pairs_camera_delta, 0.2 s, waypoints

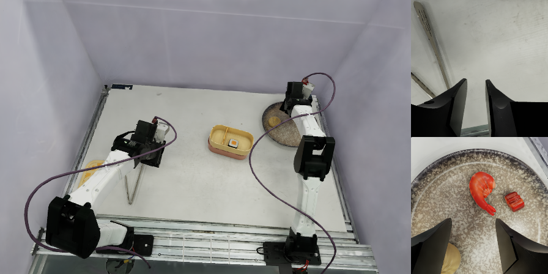R 423 -122 1130, 47 -13 87, 80 49 -36, 57. L -196 90 922, 13 7 99, 95 27 -15, 25. Camera 950, 3 -54 -84

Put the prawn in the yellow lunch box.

R: position x=+16 y=-20 z=+6 rotation rx=+4.6 ry=-0.2 rz=+0.2 grip=+1 | L: position x=+0 y=+0 z=+0 grip=+1
